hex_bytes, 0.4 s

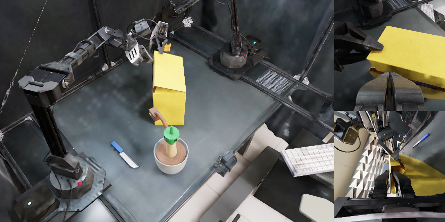R -29 678 853, 2 1 -100, -31 95 0, 3. L -68 684 818, 68 70 21, 29 1 -96, 0. Camera 918, 0 78 63, 100 0 0

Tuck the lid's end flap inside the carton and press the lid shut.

800800800800800800FFF8017F97FE800800800FFF
